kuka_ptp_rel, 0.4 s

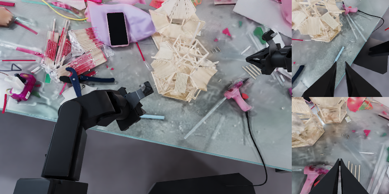R joints -35 18 29 -80 -34 16 60, 560 -98 98, 54 44 -72, 65 -76 1, 3. L joints 22 -63 -25 88 63 -61 -47, 374 331 137, 22 -60 -77, -94 -35 0, 21. Camera 152 368 699, 42 -9 -90, -10 -99 5

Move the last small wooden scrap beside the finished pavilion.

R: PTP_REL {A1 -8.66, A2 -14.26, A3 1.60, A4 22.64, A5 11.16, A6 -14.46, A7 -10.69}
R: GRIP(0.0)
L: GRIP(22.2)
